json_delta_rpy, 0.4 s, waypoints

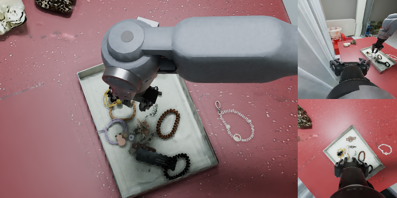R 407 19 45, 0 -1 -100, -56 -83 0, 25. L 300 345 213, 78 -21 -59, -27 -96 -2, 102. Camera 109 69 1021, 30 -8 -95, -26 -97 0

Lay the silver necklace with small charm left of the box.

{"right": {"position": {"x": -6.0, "y": -21.9, "z": 14.1}, "rotation": {"roll": 0.1, "pitch": 0.2, "yaw": -10.6}, "grip": 0.26}}
